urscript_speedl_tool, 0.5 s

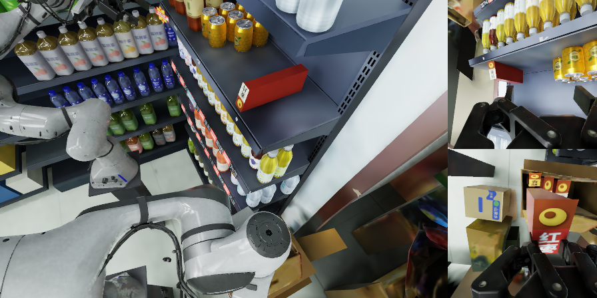R 59 705 56, -2 100 -7, 86 5 51, 33. L -245 387 730, 84 52 -18, 20 1 98, 88. Camera 545, 0 85 53, 100 0 0

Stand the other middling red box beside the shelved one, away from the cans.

speedl(in_tool([0.149, -0.006, -0.175, -0.21, -0.23, -0.47]), a=5) # right
rq_move(255) # right
speedl(in_tool([0.000, 0.000, 0.000, 0.00, 0.00, 0.00]), a=5) # left
rq_move(2) # left
